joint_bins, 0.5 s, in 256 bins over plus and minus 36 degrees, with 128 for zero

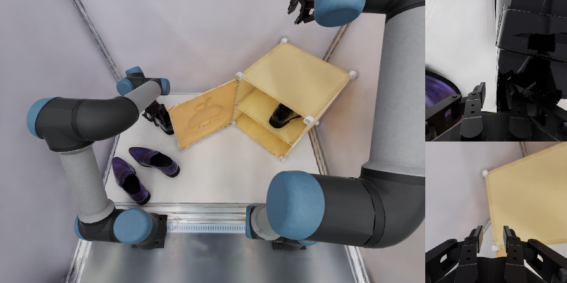R joints -186 -93 62 -92 -90 51, 545 -233 643, 53 -5 -84, -72 -55 -42, 30. L joints -183 -57 88 -94 -108 -45, 555 329 74, -45 -29 -85, 69 -72 -12, 30. Camera -79 8 960, 50 2 -87, 1 -100 -2

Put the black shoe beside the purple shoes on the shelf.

128 128 128 128 128 128 90 123 133 118 144 137 117 0
